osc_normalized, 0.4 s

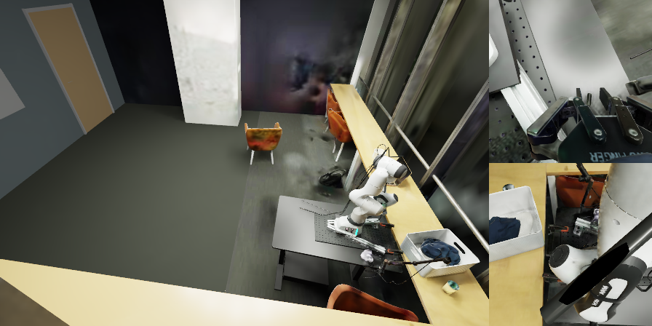R 114 219 38, -44 14 -88, 30 95 0, 38. Camera -586 -1396 1734, -21 75 -63, 96 27 0

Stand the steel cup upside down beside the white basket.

[0.004, -0.001, -0.002, 0.000, 0.000, 0.000, 0.14]
